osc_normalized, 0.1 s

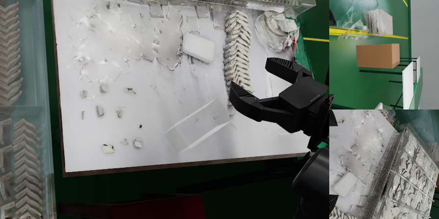R 368 -438 177, 70 33 -63, 45 -89 3, 94. L 476 241 182, 95 -12 -27, -12 -99 -1, 94. Camera 156 -3 697, 24 -45 -86, -13 -89 43

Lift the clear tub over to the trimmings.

[-0.013, -0.006, -0.049, -0.020, 0.041, 0.067, -1.00, 0.000, 0.000, 0.000, 0.000, 0.000, 0.000, -1.00]
